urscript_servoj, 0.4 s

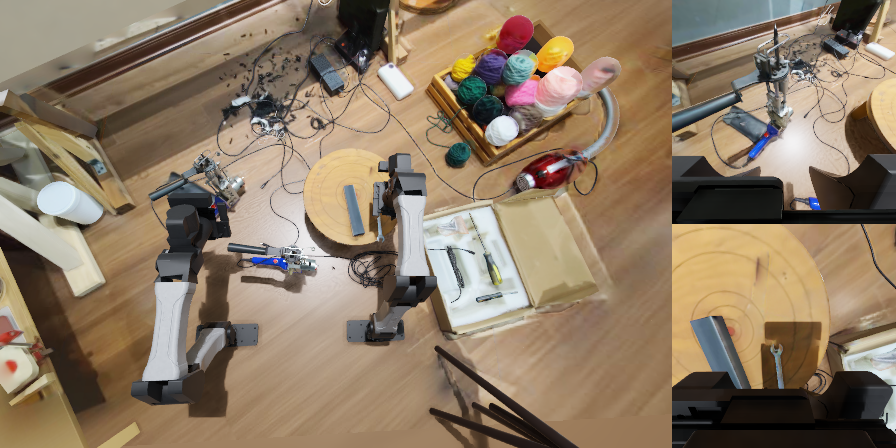R joints -2 114 118 -87 1 2, 355 -261 193, 13 -1 -99, -7 -100 0, 48. L joints 0 72 70 -41 0 -1, 334 250 230, 74 0 -67, 1 -100 1, 73. Camera 107 -33 1079, 25 -8 -97, -2 -100 8
servoj([-0.0264, 1.9918, 2.0618, -1.5150, 0.0122, 0.0414]) # right
rq_move(88) # right
servoj([0.0002, 1.2492, 1.2300, -0.7189, -0.0032, -0.0134]) # left
rq_move(2) # left

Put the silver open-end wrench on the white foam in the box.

servoj([-0.0256, 1.9875, 2.0312, -1.5166, 0.0086, 0.0145]) # right
